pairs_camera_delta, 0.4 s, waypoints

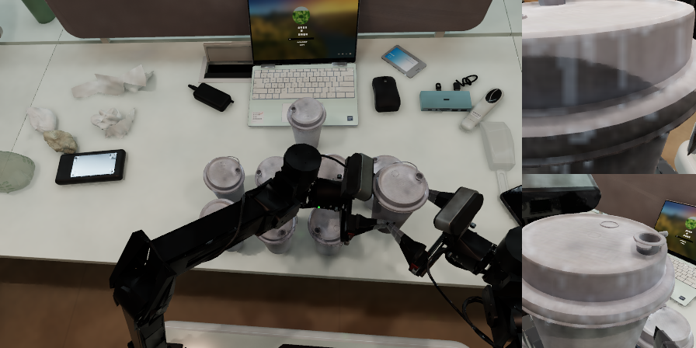R 254 62 705, -69 -52 49, 70 -65 29, 87. L 232 56 741, 98 17 -4, -17 87 -46, 68. Camera 930, -11 -46 -88

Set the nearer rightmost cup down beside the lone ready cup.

R: position x=-17 y=-18 z=+6 rotation rx=+1.5 ry=+0.1 rz=+0.0 grip=+1 | L: position x=+0 y=+0 z=+0 grip=-18
